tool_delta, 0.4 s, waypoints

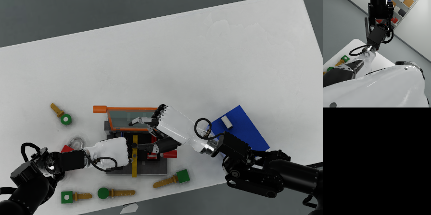R -63 997 186, -94 25 -24, -34 -56 76, 55, tips -18 109 204, -17 184 218, -32 110 174, -53 115 167, -72 125 156. L -135 1224 150, 3 99 -15, 98 0 18, 35, tips 29 109 190, 33 181 200, 39 126 148, 60 131 142, 81 134 135. Camera 1276, 0 97 25, 100 0 0

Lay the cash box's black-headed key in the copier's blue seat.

R500500500500500500506t500501500i500500500 L499500503500500500465t500500500i500500500
